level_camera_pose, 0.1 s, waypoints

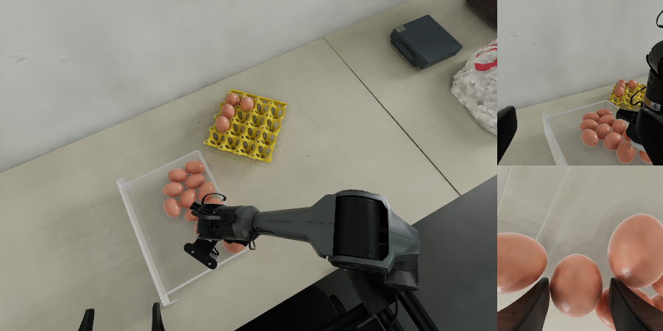R -79 717 130, -2 99 16, -83 -11 54, 48. L -216 508 -57, -8 1 100, 99 11 8, 99. Camera 755, -1 92 39, 100 1 0
R480679283498599516417489554048 L446627236492501600599511508099

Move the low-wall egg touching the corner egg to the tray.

R481681282500599516417491555048
